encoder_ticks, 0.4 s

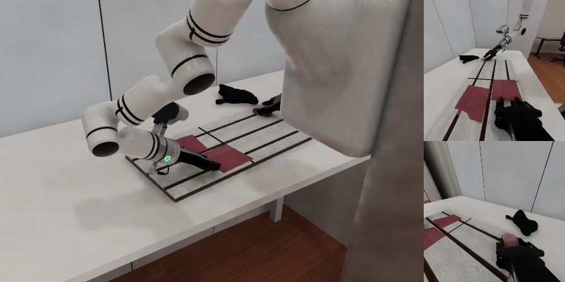R joints 49 100 -65 48 -49 -68 19, 429 -241 30, 72 44 -53, 52 -85 0, 48. L joints -47 -126 151 -36 12 93 -36, 289 80 29, 11 -82 -57, -99 -13 0, 40. Camera -374 581 576, 68 -53 -51, -60 -80 1
2606,3185,1312,2590,1492,1273,2264,48,1516,616,3763,1643,2190,3110,1639,40

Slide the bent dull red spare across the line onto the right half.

2606,3185,1312,2590,1492,1273,2264,41,1454,575,3664,1593,2248,3093,1656,38
